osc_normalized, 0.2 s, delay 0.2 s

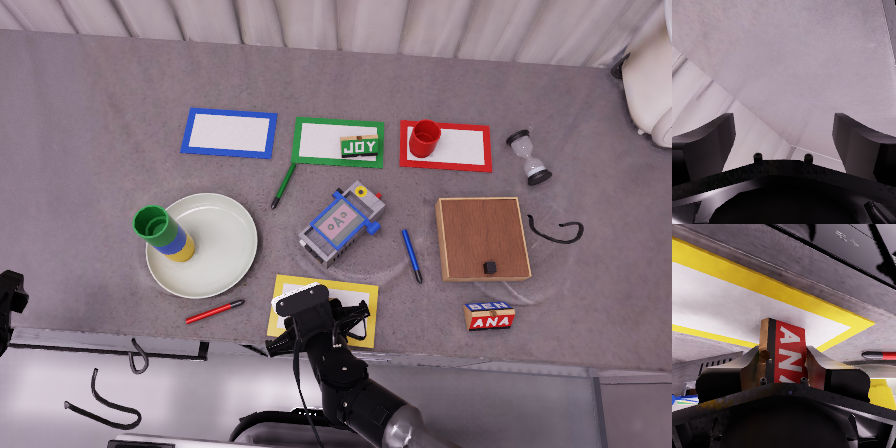R 275 20 36, 57 27 -77, -43 90 0, 41. L 230 423 190, 67 35 -65, -71 54 -44, 79. Camera 152 -26 762, 35 1 -94, 5 -100 1

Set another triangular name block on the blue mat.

[-0.002, -0.012, 0.035, -0.017, 0.007, -0.001, 1.00, 0.000, 0.000, 0.000, 0.000, 0.000, 0.000, -0.86]
